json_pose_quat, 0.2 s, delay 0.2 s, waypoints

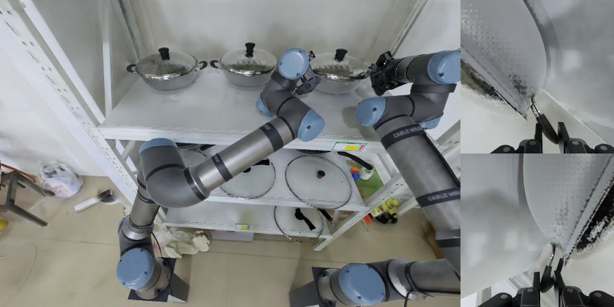R 633 -483 902, 89 -10 -45, 43 51 74, 17. L 657 -179 903, 87 -29 -40, -6 75 -66, 19. Camera -121 45 1239, 66 4 -75, 6 -100 0
{"right": {"position": [0.633, -0.483, 0.902], "rotation": [0.476, 0.441, 0.727, 0.223], "gripper": 0.017}, "left": {"position": [0.657, -0.179, 0.903], "rotation": [0.462, -0.201, 0.814, -0.290], "gripper": 0.019}}

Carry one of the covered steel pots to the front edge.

{"right": {"position": [0.611, -0.481, 0.925], "rotation": [0.478, 0.438, 0.727, 0.226], "gripper": 0.000}, "left": {"position": [0.634, -0.181, 0.924], "rotation": [0.464, -0.198, 0.813, -0.291], "gripper": 0.000}}
